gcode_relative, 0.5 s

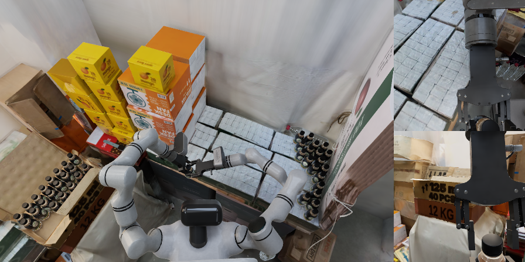R 338 36 192, -1 92 -39, 100 0 -1, 45. L 335 44 239, 0 -47 -88, -100 0 0, 46. Camera -141 -12 1303, 54 1 -84, -3 -100 -2

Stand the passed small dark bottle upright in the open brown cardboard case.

T1 G91 G1 X0.0 Y0.0 Z0.0 A0.0 B0.0 C0.0 S0.0
T2 G91 G1 X-0.1 Y-0.9 Z-5.0 A0.0 B0.1 C0.4 S0.0
